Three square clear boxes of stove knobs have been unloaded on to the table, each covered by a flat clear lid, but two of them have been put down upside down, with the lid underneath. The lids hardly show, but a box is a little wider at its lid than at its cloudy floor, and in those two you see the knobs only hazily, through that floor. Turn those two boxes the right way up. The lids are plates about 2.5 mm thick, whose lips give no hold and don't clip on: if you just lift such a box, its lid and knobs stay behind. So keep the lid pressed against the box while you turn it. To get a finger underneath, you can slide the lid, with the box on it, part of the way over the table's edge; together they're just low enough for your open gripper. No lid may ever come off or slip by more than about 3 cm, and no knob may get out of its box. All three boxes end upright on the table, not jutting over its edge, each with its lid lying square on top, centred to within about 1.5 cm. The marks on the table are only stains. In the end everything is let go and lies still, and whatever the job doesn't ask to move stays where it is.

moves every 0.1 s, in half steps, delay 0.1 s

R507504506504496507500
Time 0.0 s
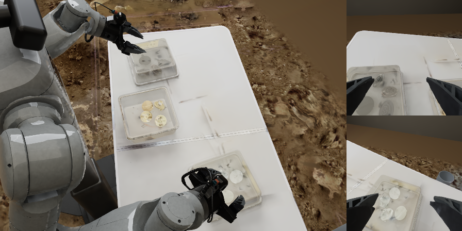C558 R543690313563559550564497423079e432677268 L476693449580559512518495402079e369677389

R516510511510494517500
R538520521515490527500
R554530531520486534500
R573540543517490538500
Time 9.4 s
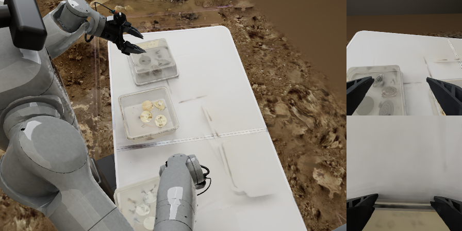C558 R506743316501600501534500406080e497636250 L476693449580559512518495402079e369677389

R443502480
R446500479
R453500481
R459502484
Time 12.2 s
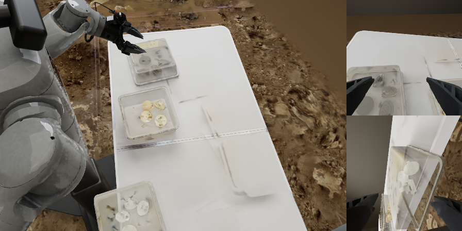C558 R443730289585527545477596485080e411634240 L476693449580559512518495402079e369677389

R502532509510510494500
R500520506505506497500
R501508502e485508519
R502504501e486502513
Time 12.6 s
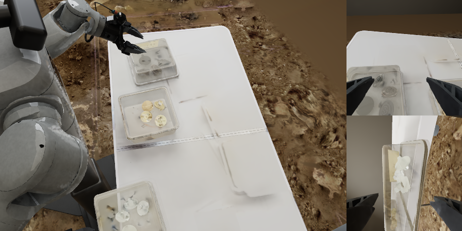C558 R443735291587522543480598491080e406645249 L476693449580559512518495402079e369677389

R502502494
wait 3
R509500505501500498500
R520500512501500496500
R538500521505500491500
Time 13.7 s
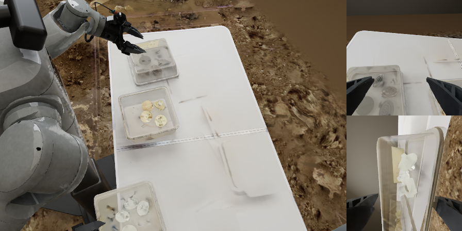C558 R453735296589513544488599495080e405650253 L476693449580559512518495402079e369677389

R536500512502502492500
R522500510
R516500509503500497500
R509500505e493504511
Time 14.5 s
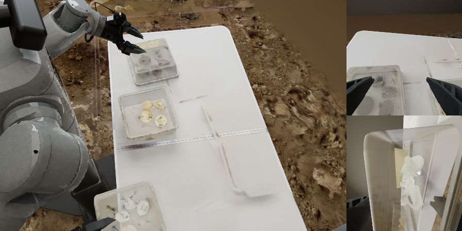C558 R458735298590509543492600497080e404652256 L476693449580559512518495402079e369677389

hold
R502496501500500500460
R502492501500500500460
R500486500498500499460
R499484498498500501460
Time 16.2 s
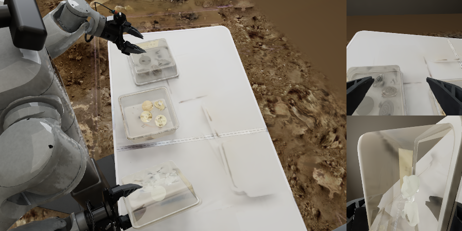C558 R486709313587514547526568431067e399635250 L476693449580559512518495402079e369677389

R573466535434488461490e475524537
R564472530434488461490e467530551
R545486517434490461490
R532490511434490459490
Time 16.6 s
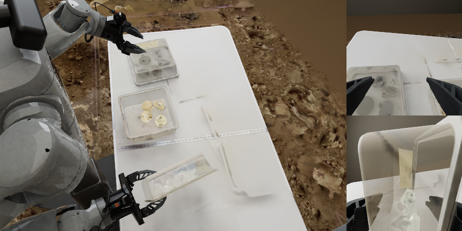C558 R498705320586515550547517413067e395639257 L476693449580559512518495402079e369677389

R506502500434488459490
R491504489437488458490
R467514476437488458490
R451518468437490458490
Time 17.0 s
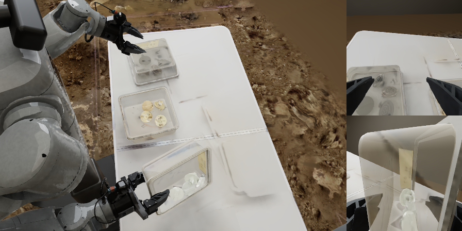C558 R496706319585512552552460424067e390640266 L476693449580559512518495402079e369677389

R435524457439490458490
R426528451439490458490e478484535
R420536445437492458490e489488516
R415538446437490458490
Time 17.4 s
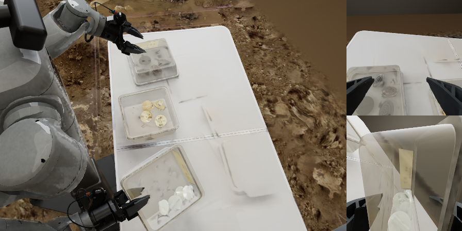C558 R481711310584509553536417458067e385638274 L476693449580559512518495402079e369677389

R417544448442492463490
R423546450447492465490
R433550459460494472490
R442552461468494479490
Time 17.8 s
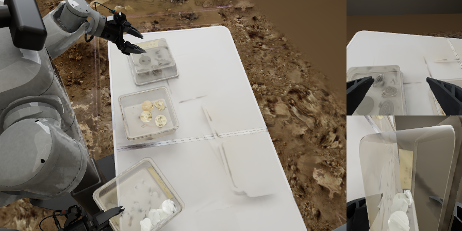C558 R465720300583509555514401495067e386640273 L476693449580559512518495402079e369677389

R456550471481496486490e524536482
R469548477489498493490e526536480
R486536492
R498528499
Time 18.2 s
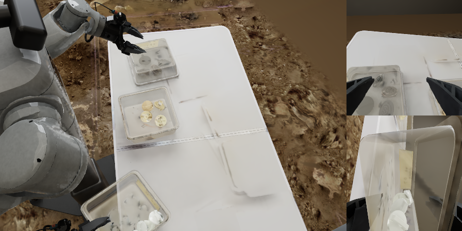C558 R458730295583510555508400505067e390646271 L476693449580559512518495402079e369677389

R503516503
R503510505
R501502502
hold
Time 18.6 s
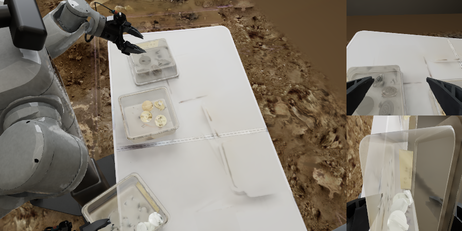C558 R458732295583509555507400505067e391649271 L476693449580559512518495402079e369677389

hold
hold
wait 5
R503510503500500500514
R505520504500500500513
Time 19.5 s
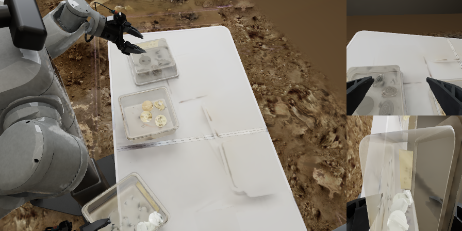C558 R458732296583508555507400505068e392650271 L476693449580559512518495402079e369677389

R505520504500500500511
R503512503
R502506501
hold
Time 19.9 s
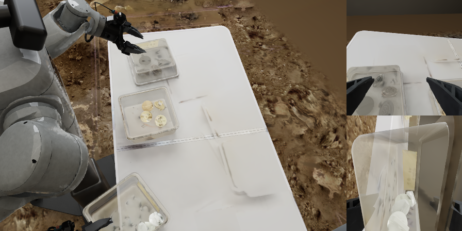C558 R459735296583508555507400504079e393652271 L476693449580559512518495402079e369677389

R486502490
R472502482
R458502472496500507500e495478480
R451502468492500512500e490466476
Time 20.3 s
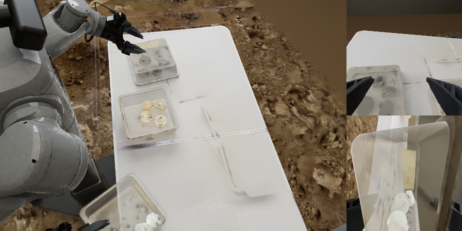C558 R455735293583509555507400505079e393650270 L476693449580559512518495402079e369677389

R467488462488500520500
R489476456485500523500
R514462462488500515500
R526460472492500508500
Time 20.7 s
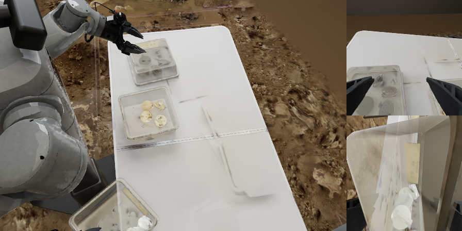C558 R452731286581524554520403513079e390640266 L476693449580559512518495402079e369677389

R530476496496500505500
R526492509496500505500
R528498520
R529498523e501498496
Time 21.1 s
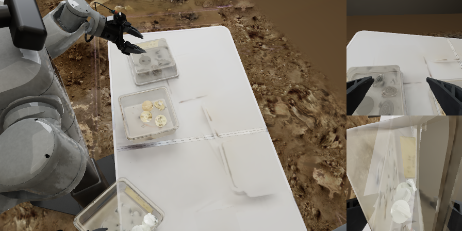C558 R458728288580527554523404515079e388635265 L476693449580559512518495402079e369677389

R534500528e504500495
R535500532
R539498533
R539498531
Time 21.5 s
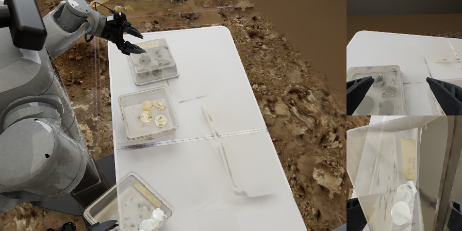C558 R465728294580528554523404515079e388636265 L476693449580559512518495402079e369677389

R539498531
R539498531499500502500
R540500534
R540498534
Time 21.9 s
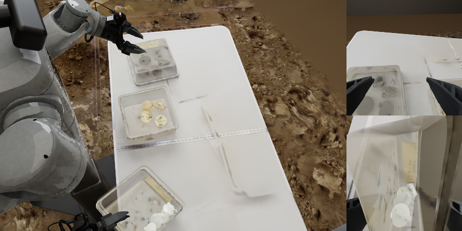C558 R473729300579529554524404516079e388638266 L476693449580559512518495402079e369677389

R540498534
R539498533
R539498533
R539498533e509518498
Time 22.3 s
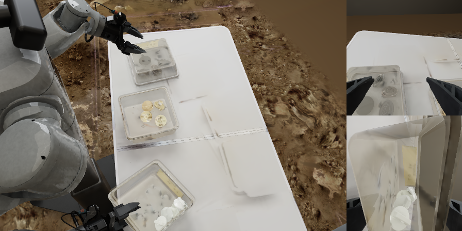C558 R480728306579529554524404516079e389641267 L476693449580559512518495402079e369677389

R530498525e509514496
R522498518
R511502507
R506500502
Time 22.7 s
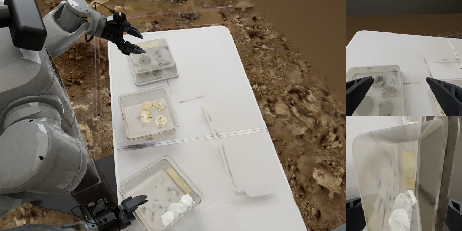C558 R485728310579528554524404515079e390643267 L476693449580559512518495402079e369677389

hold
hold
hold
R499498498501502496460
R497496497505502491460
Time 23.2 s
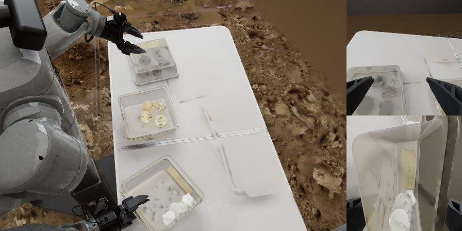C558 R485727310580527554522404515068e390644267 L476693449580559512518495402079e369677389

R494496498507500491460
R495492496504500493460
R485492496504500493460
R471496492504502495460
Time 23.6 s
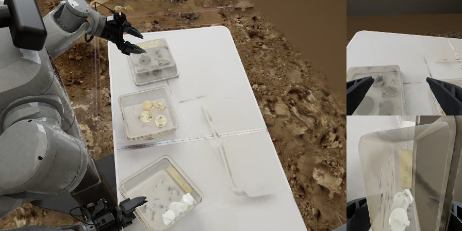C558 R484726309582520554516402511067e391645268 L476693449580559512518495402079e369677389

R448506486504504493490
R431510479507506489490
R423520479507506491490
R426522482506504493490
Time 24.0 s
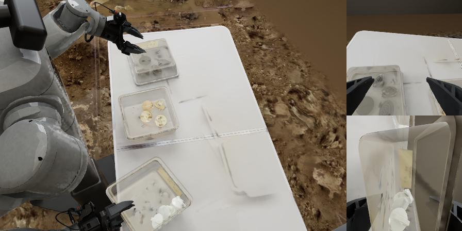C558 R471727306585512552510401507067e390645269 L476693449580559512518495402079e369677389

R428524482506504493490e509520505
R429524480507506491490
R453526489503504497490
R481526495
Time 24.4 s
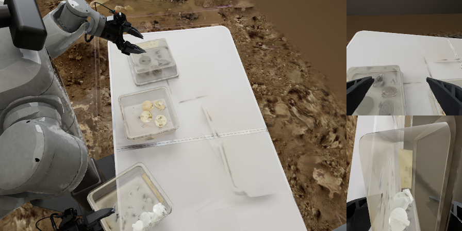C558 R458732302587506550506400503067e392649271 L476693449580559512518495402079e369677389

R496514499
R498510499
R500506500
hold
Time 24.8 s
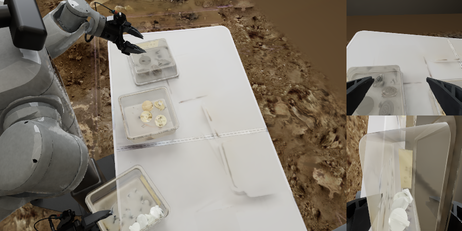C558 R458733302587505550505400502067e393651272 L476693449580559512518495402079e369677389

hold
hold
R498506499500500500514
R498512499500500500513
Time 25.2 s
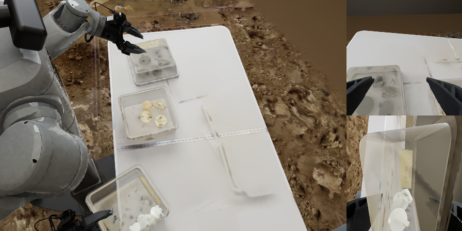C558 R458734302587505549505400502068e393652272 L476693449580559512518495402079e369677389

R500514500500500500511
R502508501
hold
hold
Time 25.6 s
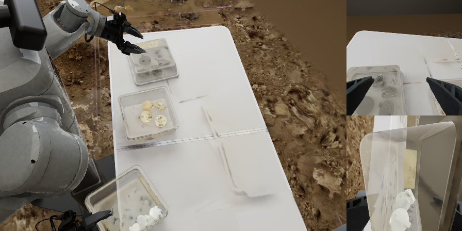C558 R458736302587506549505400503079e394654272 L476693449580559512518495402079e369677389

hold
hold
R488498492
R473498486
R457502476496500505500
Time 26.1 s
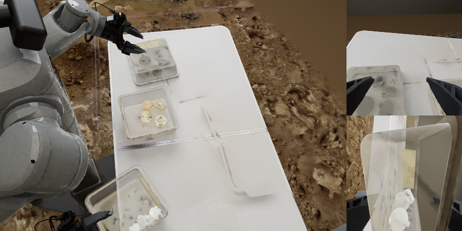C558 R456735301587505549504400502079e394653272 L476693449580559512518495402079e369677389

R448502471495500509500
R463488461491500516500
R484474454488500522500
R511458461489500518500
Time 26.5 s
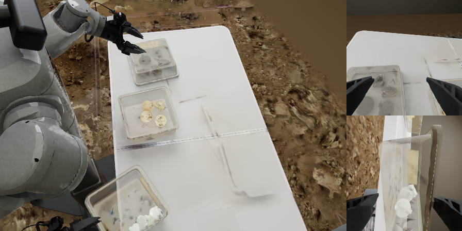C558 R450734294586516549514401508079e391646269 L476693449580559512518495402079e369677389

R526452474492500512500
R531468494496500507500
R526488509496500505500e499478487
R530496521e502494492
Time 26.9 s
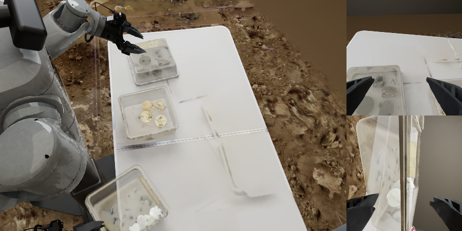C558 R455729292584525548522403512079e387635266 L476693449580559512518495402079e369677389

R532496527
R538498529
R543498533
R546496536
